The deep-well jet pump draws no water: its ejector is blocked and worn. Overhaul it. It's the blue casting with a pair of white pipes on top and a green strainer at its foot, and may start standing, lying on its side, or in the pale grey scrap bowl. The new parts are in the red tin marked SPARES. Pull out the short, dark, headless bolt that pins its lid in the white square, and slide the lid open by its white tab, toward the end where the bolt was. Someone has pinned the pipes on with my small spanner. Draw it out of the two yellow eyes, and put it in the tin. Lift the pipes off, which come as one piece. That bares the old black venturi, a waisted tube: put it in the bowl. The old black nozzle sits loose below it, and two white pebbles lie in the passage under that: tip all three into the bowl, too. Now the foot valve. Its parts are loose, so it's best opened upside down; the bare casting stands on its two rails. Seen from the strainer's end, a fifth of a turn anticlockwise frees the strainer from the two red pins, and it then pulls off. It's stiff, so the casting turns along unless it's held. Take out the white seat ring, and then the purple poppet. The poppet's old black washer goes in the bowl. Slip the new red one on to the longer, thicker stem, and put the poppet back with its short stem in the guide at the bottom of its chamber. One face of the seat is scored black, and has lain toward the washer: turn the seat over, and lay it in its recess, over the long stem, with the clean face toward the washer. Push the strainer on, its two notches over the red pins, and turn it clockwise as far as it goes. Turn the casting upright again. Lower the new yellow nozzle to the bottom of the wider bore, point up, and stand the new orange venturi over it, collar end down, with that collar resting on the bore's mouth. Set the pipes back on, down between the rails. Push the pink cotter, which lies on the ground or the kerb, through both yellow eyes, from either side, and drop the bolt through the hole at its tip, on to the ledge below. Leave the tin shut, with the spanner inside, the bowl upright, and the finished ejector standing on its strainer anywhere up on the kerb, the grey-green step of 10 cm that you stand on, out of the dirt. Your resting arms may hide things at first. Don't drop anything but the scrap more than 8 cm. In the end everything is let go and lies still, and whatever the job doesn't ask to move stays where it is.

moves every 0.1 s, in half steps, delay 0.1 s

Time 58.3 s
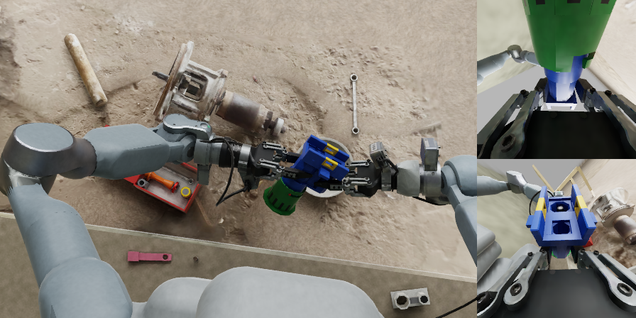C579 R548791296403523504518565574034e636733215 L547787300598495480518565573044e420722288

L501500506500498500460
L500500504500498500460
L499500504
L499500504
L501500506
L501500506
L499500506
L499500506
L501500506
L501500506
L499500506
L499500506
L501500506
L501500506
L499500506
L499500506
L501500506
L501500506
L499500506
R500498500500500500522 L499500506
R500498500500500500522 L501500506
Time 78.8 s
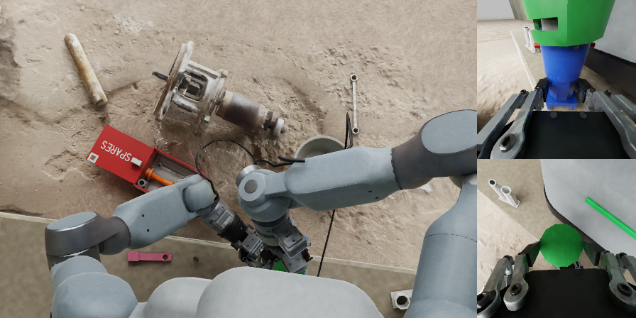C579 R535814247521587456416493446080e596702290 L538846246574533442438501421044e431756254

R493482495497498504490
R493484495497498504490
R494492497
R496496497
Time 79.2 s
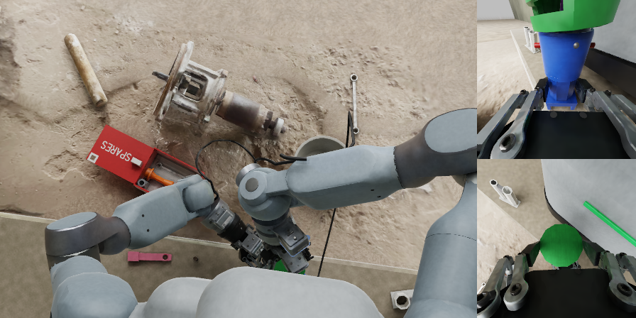C579 R535812247520587455417491445080e596701290 L538846246574533442438501421044e431756254

R496496497
R494496497
R494496497
R496498497
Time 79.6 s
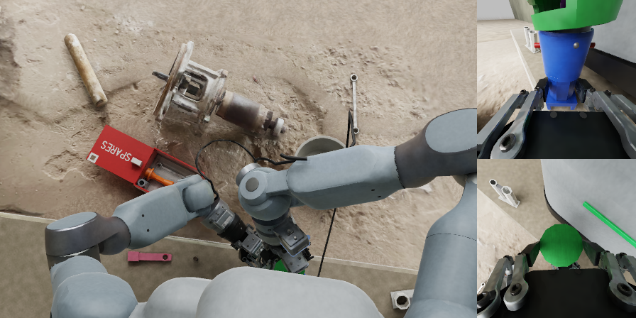C579 R535812247520587455417491445080e596701290 L538846246574533442438501421044e431756254

R498498496
R498498496
R498498496
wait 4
R498476498 L500500500500500498524
R498452498 L500500500500500498524
R512436501500504500490 L500500500500500500522
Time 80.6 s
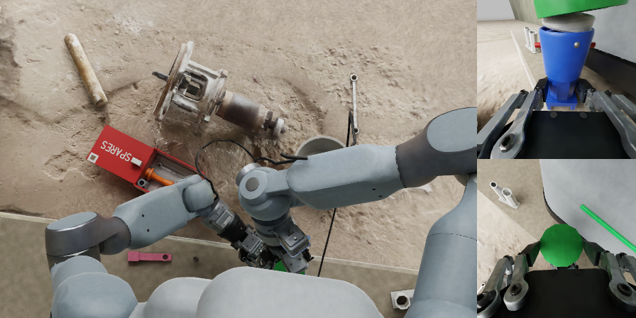C579 R534809246520587454417490445080e598699290 L538846246575533442438501421053e431756254

R530432500502510498490 L500498500500500500507
R572466493503526496490
R605502485505538495490
R622530477503544494490e636482411
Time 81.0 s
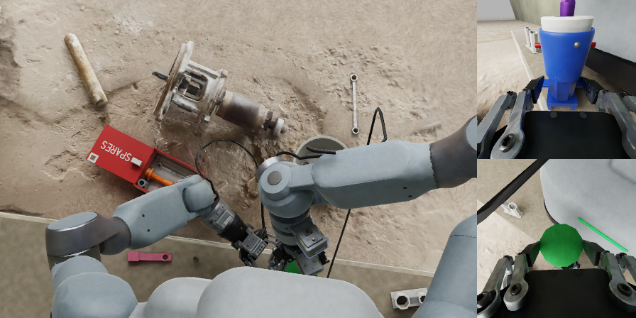C579 R543800245514587454410491457080e610691285 L538846246575533442439501421067e431756254

R613540472501542494490e621490401
R604564477501538494490 L479492513e491500491
R590582477501534494490 L461484527e479494494
R582596480499532494490 L452472552506506503500
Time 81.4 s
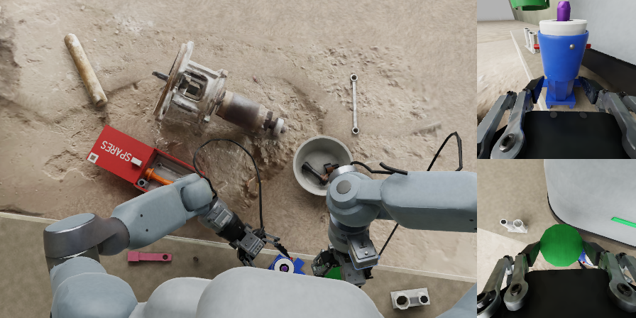C579 R564810241503588453402495483080e633690267 L535845247574532442438501421067e430755254

R578602482499530494490 L455460564513514504500
R581606484499528494490 L489446574529528509500
R578606482499526494490 L513442571540540513500
R571588485499522492490 L534430560542546511500
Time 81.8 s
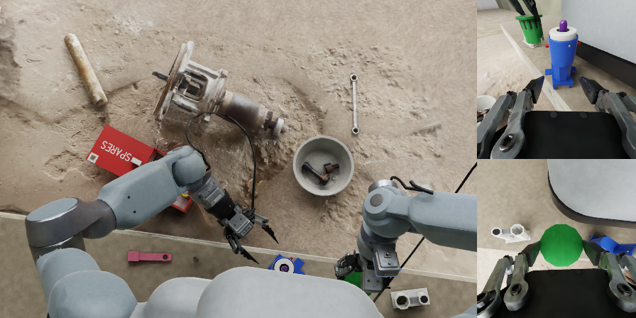C579 R577829239495589454400496503080e640697256 L527839259563546437428505431067e425750261

R559572487499518494490 L530434551542546513500
R536540496501510496490 L523436527542548515500
R522516497 L524434511542548513500
R508502499 L522436481540548513500
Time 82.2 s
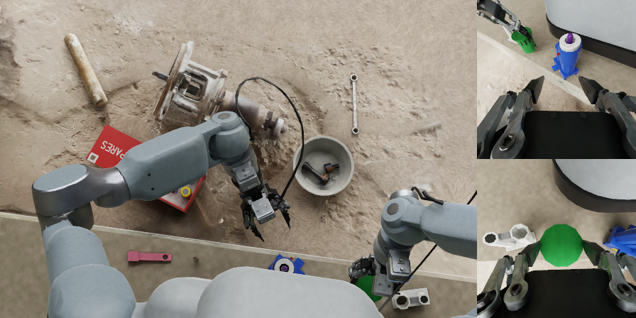C579 R585841237492589455401499514080e641701252 L531827268535571439409512461067e430743275

R508502499 L518438464540548515500e539448576
R506502499e496494513 L515436442540548513500e550442581
R506502499e494492515 L506440437542550515500
R506500501 L504448435534544514500
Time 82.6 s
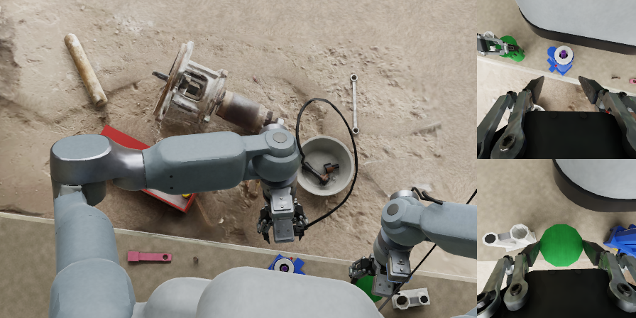C579 R585841237493589455401499514080e640701252 L534816261508589455400506494067e439735288

R508500499 L509454442528536511500e583458552
R506502499 L503478473515518506500e547462539
R506502499 L497494494506508501500
R506502499 L494502503
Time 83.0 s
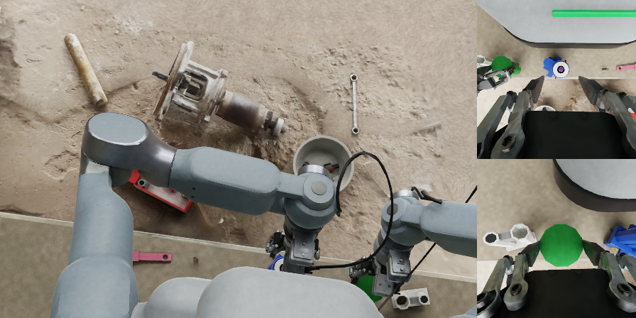C579 R586841237493589455401499514080e640700253 L535809252495595469401500514067e451729296

R506502499
R506502499
R506502501
R504500501
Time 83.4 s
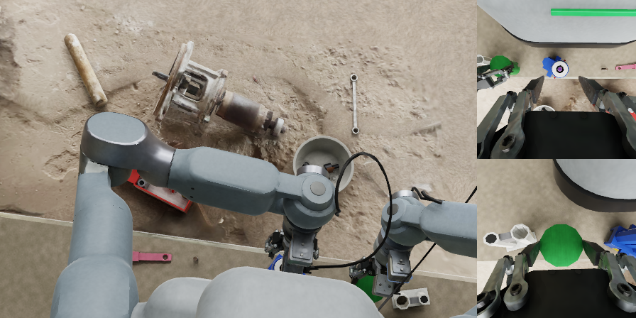C579 R586841237493589455401499514080e640700253 L535809252495595469401500514067e451729296

hold
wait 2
R502516498498500500490 L499526494
R503532496496498500490 L499552488500500498500
R504534498 L495570478e506498503
